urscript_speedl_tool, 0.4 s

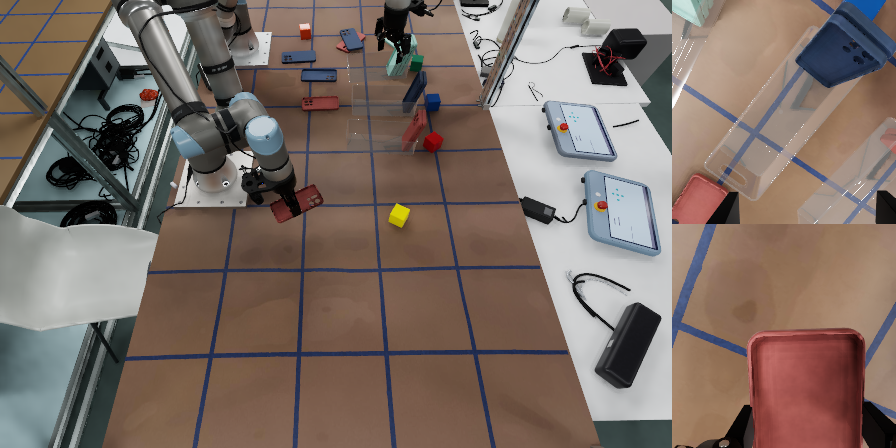R -144 870 563, 7 100 4, -44 0 90, 72. L 172 763 1095, -3 100 -5, 60 -2 -80, 88. Camera 1006, -1 87 50, 100 1 0

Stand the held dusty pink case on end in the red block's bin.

speedl(in_tool([-0.257, 0.126, -0.016, -0.10, -0.17, -0.72]), a=5) # right
rq_move(110) # right
speedl(in_tool([-0.144, -0.067, -0.047, -0.39, -0.73, -1.24]), a=5) # left
rq_move(0) # left
